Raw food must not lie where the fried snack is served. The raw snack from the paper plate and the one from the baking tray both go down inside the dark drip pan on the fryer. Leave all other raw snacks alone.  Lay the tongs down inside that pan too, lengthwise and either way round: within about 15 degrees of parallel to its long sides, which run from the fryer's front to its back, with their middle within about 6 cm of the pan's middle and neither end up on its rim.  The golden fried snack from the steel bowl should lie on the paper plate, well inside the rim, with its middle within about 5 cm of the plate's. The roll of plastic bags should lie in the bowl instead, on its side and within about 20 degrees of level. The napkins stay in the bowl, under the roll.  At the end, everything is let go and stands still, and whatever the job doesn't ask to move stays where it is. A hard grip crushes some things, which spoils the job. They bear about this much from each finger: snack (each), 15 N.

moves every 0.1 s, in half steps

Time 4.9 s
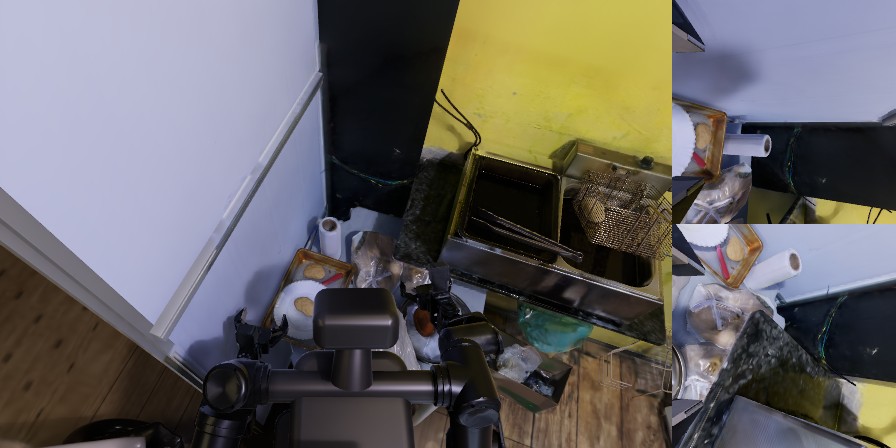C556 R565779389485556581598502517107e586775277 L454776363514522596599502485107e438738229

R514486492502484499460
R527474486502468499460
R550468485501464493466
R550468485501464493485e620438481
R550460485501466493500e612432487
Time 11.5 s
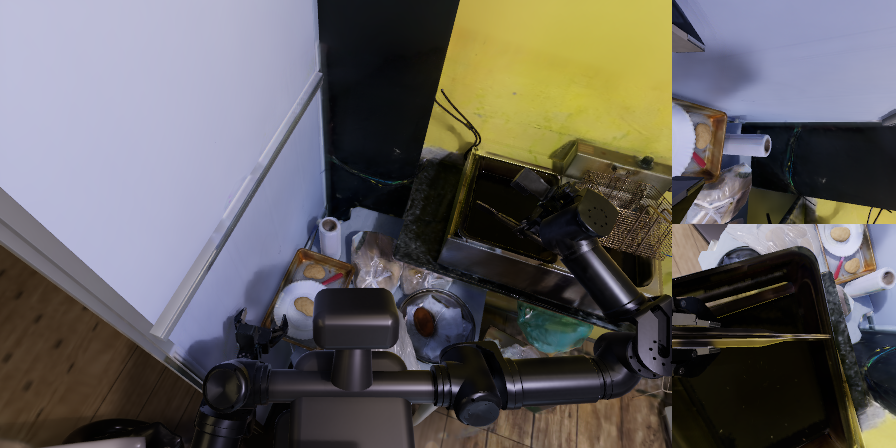C556 R625727399483594531566488574019e642696308 L454776363514522596599502485107e438738229

R483466490530502513490
R485466489532502514490
R485466489532504514490
R491474493519502509490
R497484499508500503490
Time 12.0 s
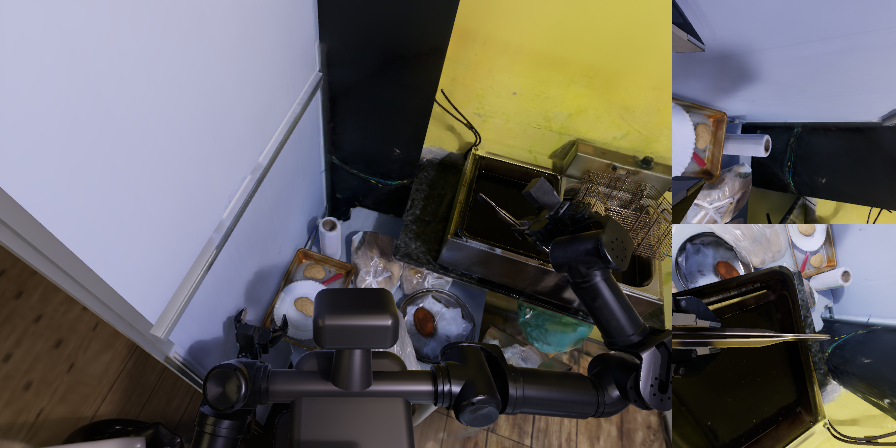C556 R621722396475584549570480569019e644707301 L454776363514522596599502485107e438738229

R501490502
R501492502
R501492502
R501492502
R501494502
hold
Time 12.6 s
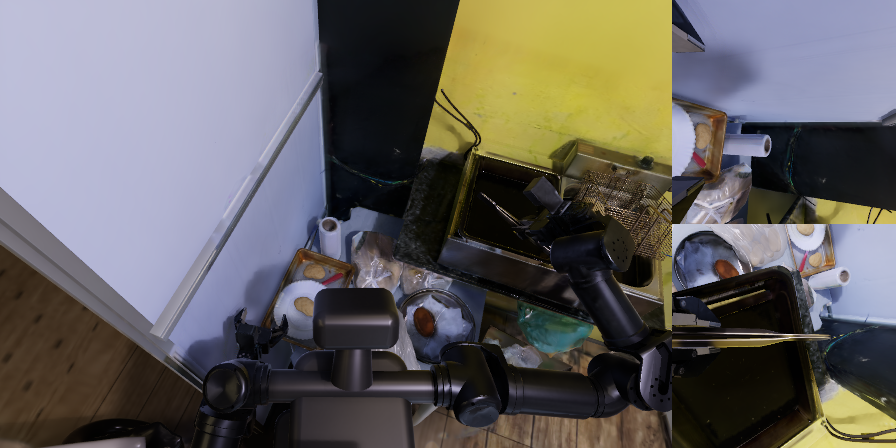C556 R621721397475583550569480569019e644706301 L454776363514522596599502485107e438738229

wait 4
R502504514493514503490
R504510529486528504490
R507510536482532503490
R507508536482532503490
R509508537482532503490
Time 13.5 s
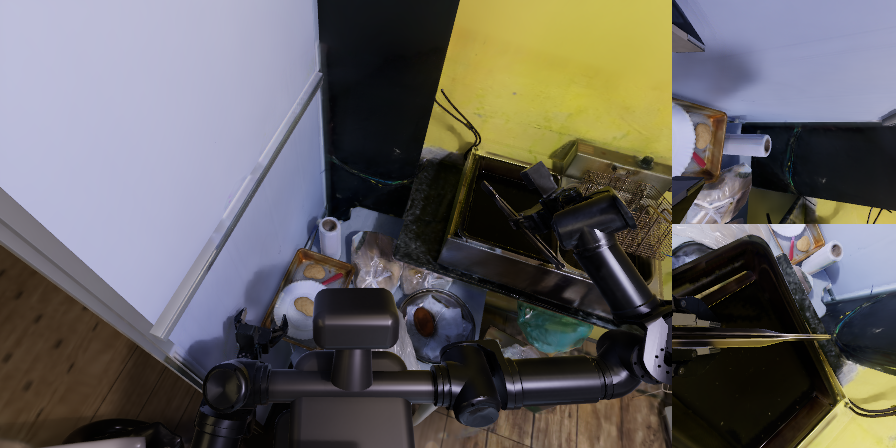C556 R621724404482587545585491552019e641691310 L454776363514522596599502485107e438738229

R509512537482532503490
R509514537481532506490
R507516536481532506490
R507518536480532504490
R505518537481532506490e450444561
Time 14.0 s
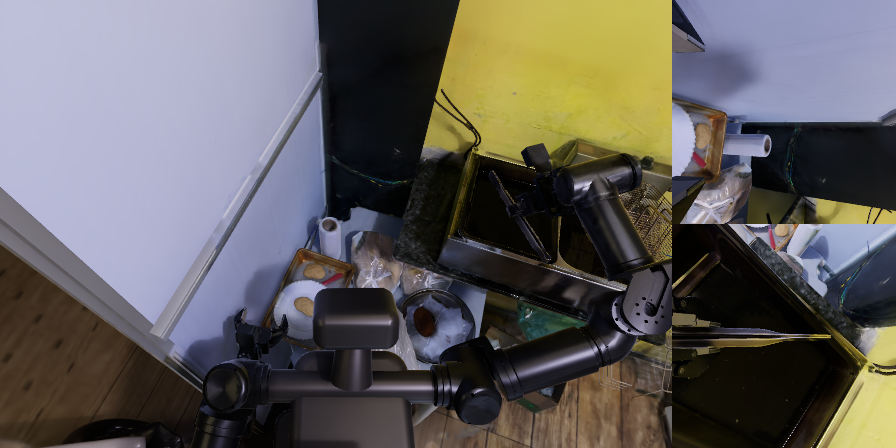C556 R622726413487593536596503527019e633677325 L454776363514522596599502485107e438738229

R507518536481532506490e443444559
R521514534483534501490
R519516533485534500490
R521526528486532497490
R529532522489532494490
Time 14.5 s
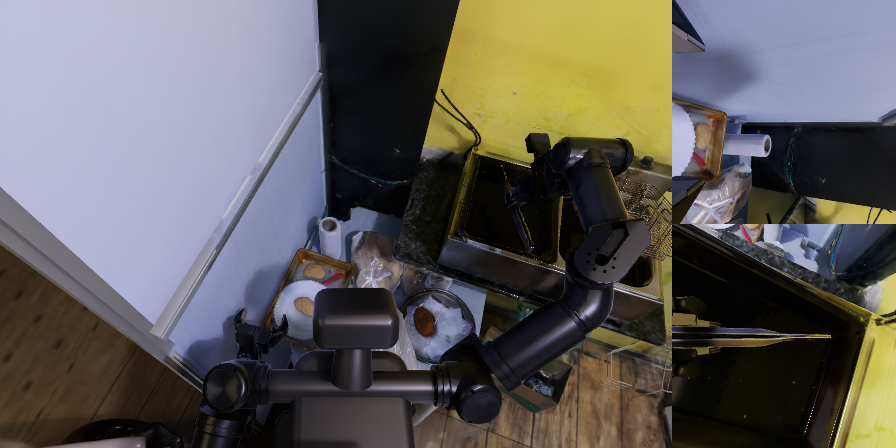C556 R625730422494596527600507498019e620670339 L454776363514522596599502485107e438738229

R534534518490532491490e459494541
R542536512493532490490e469494529
R553534508495530483490
R550536505496526485490
R539542505497522488490
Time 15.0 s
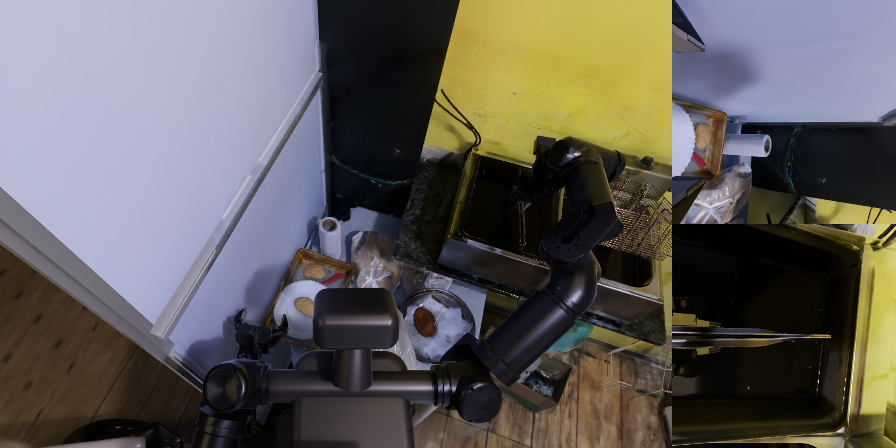C556 R635738426509597524596497472019e615671345 L454776363514522596599502485107e438738229

R529544503497518493490
R524546501498514494490
R517544499498508494490
R507544497
R503526497498500501540
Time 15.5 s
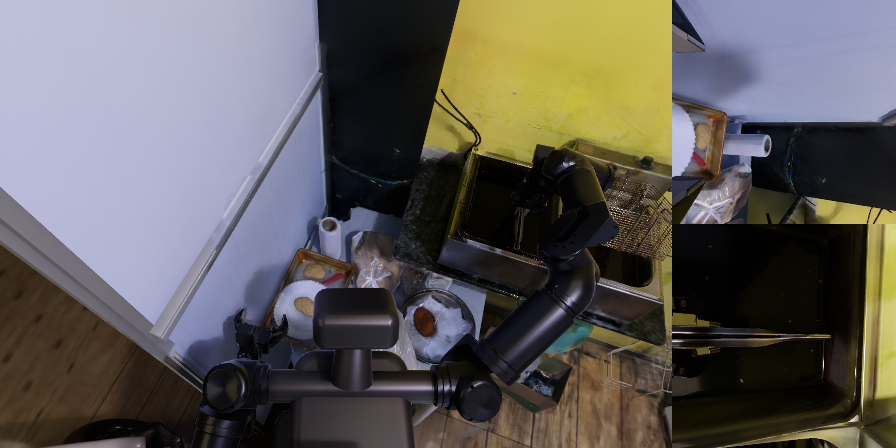C556 R639747427515596522593493465024e617674346 L454776363514522596599502485107e438738229

R502512495498500501540
R501504497498500501532
R499504498498500501512
R499504498
hold
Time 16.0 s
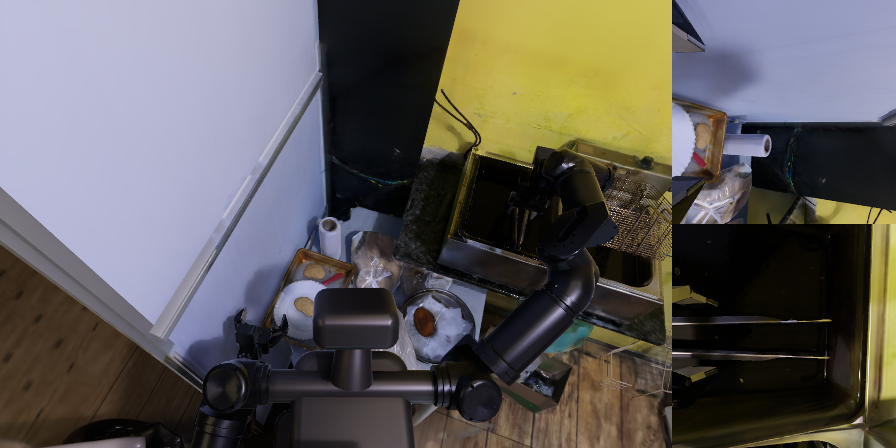C556 R639748427515596522593493465060e617674346 L454776363514522596599502485107e438738229

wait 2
R498468496
R498436494
R483426501506496499510
R465438500511492500510
R455446496511490500516
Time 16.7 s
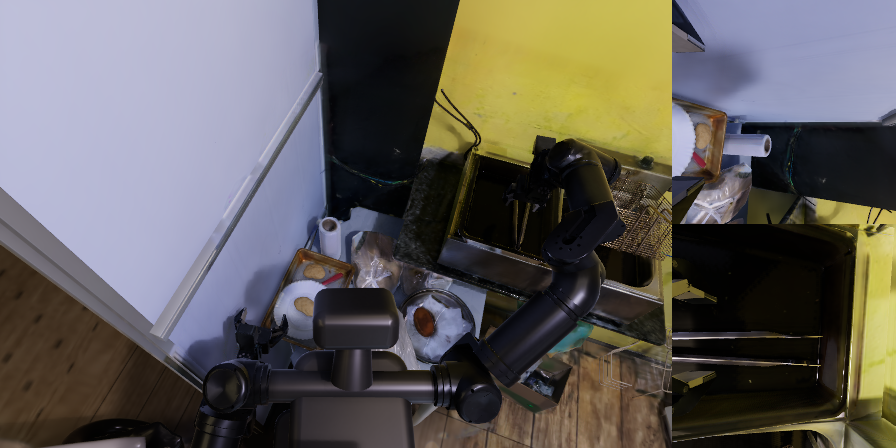C556 R633735425514596525595494468070e616669343 L454776363514522596599502485107e438738229

R456444495512490502511
R475464498507494501507
R493484499e496486491
hold
hold
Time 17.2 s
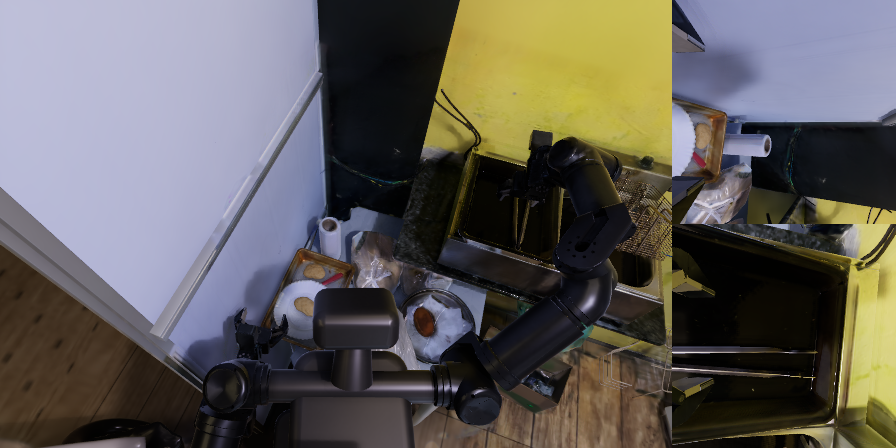C556 R629730425513595528596495472078e617664338 L454776363514522596599502485107e438738229

hold
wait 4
L499506503e501504502
L498520510498496496500e501518508
L497540519494492492500e503536518
L497560529491488489500e504552531
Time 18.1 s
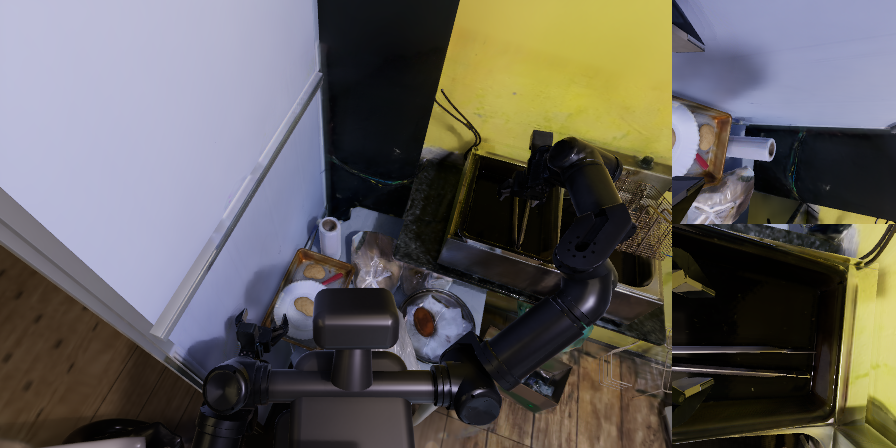C556 R629730425513595529596495472078e617664338 L454780365512524596599499488107e438741230

L502576540490486487500e506568543
L513590551487488486500e507580556
L525600563485488485500e508586570
L536602574484490483500e510590585
L551602583482494484500e509588598
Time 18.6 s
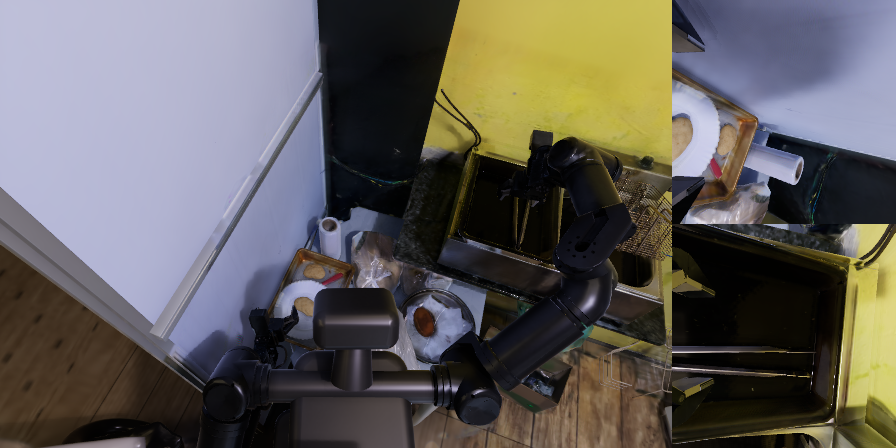C556 R629730425513595529596495472078e617664338 L457805377505536593599486500107e440760245

L559600588480496489500e511582611
L571590594480498493500e511574622
L576580596479502496500e510562631
L576566596480506500500e510550635
L568552593483508505500e510536635
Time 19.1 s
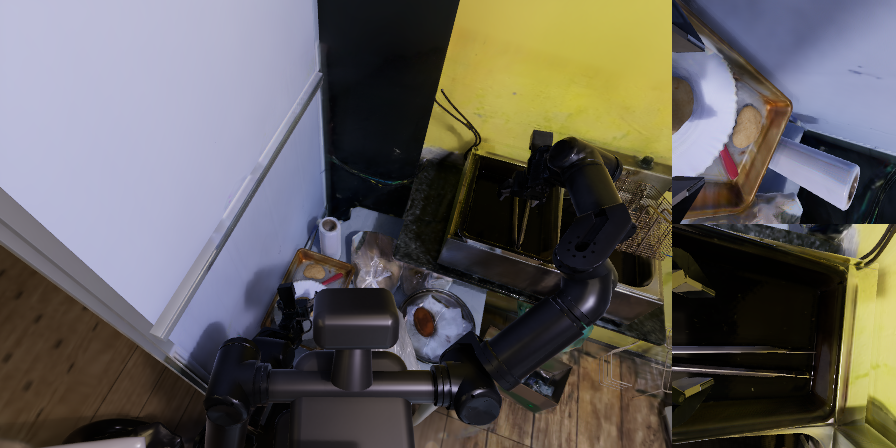C556 R629730425513595529596495472078e617664338 L475831400506556582598482505107e442777277

L560540590483508512500e509524633
L550528585485508515500e509512629
L538516579487508516500e507502619
L525508570487506516500e506494606
L515502561490506517500e506488591
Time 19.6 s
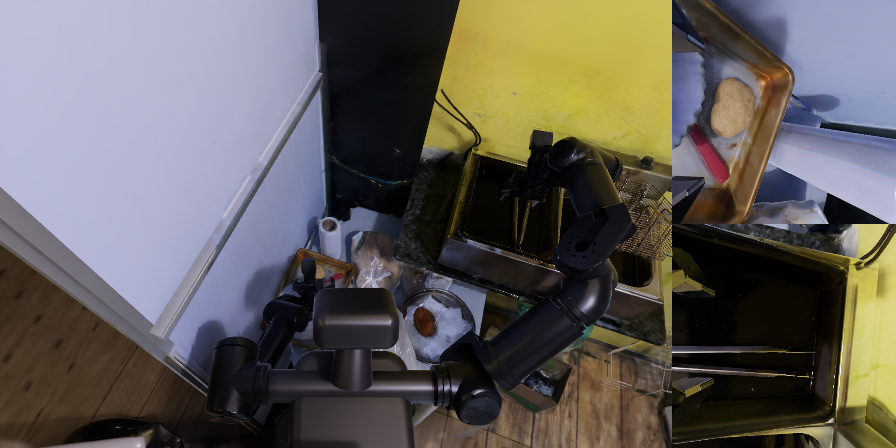C556 R629730425513595529596495472078e617664338 L484838417502568573600496502107e444779305

L507496551494504516500e506488574
L503494538496504511500e503488553
L501496523499502507500e503492532
L500498511e502496514
hold
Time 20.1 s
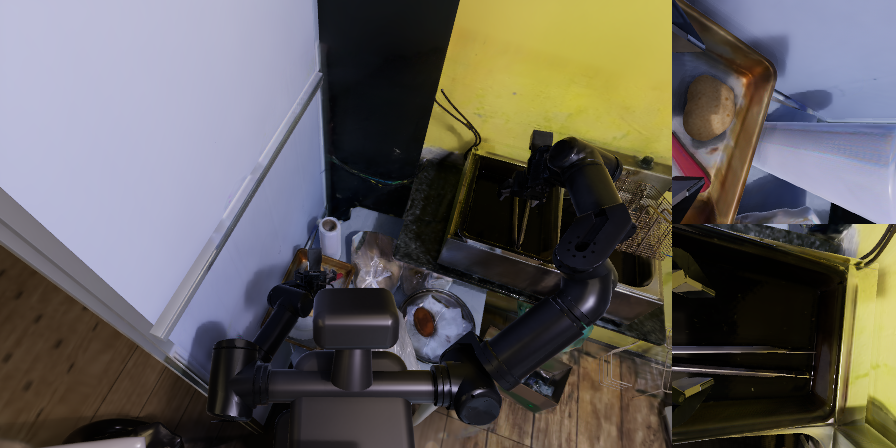C556 R629730425513595529596495472078e617664338 L484837424498570571600503500107e445777315

hold
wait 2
L500500500500500500493
L500500500500500500493
L500500500500500500495
hold
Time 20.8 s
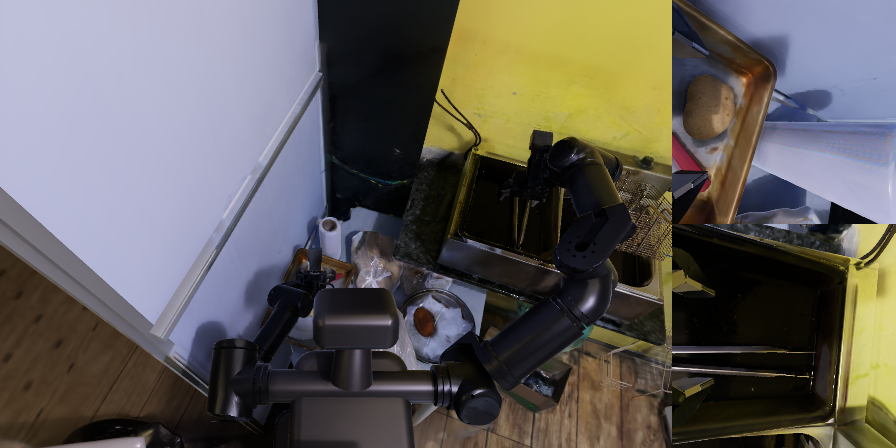C556 R629730425513595529596495472078e617664338 L484837424498570571600503500100e445777316

hold
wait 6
L496506506496500500500e506498508
L483526522489496500500e519494529
L475544539483492501500e536486554
L477554538476492499500e547478569
